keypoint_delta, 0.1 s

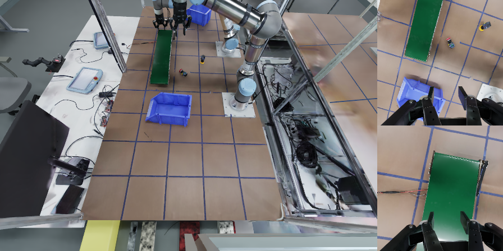R -233 856 1540, 1 98 21, 98 -6 20, 53. L -32 553 957, 0 100 0, 95 0 31, 50. Camera 1019, 3 88 48, 100 -4 0

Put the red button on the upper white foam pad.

R521502403488499483493504501 L500500500504500501496500499
